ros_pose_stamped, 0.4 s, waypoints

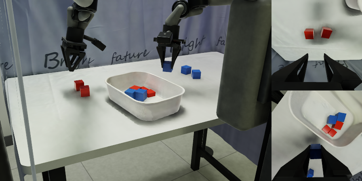R 339 -10 106, -15 18 -97, 76 65 0, 29. L 510 281 102, 3 24 -97, -99 11 0, 47. Camera -378 548 390, 79 -47 -39, -51 -86 0
right_pose: {position: {x: 0.3387, y: -0.0100, z: 0.1059}, orientation: {x: -0.412, y: -0.903, z: -0.050, w: 0.107}}
right_gripper: {position: 0.0294}
left_pose: {position: {x: 0.5104, y: 0.2814, z: 0.1022}, orientation: {x: -0.661, y: 0.741, z: 0.080, w: 0.091}}
left_gripper: {position: 0.0471}

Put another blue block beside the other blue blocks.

right_pose: {position: {x: 0.3735, y: -0.1567, z: 0.1025}, orientation: {x: -0.419, y: -0.900, z: -0.049, w: 0.109}}
right_gripper: {position: 0.0176}
left_pose: {position: {x: 0.5105, y: 0.2814, z: 0.1023}, orientation: {x: -0.660, y: 0.741, z: 0.080, w: 0.092}}
left_gripper: {position: 0.0480}
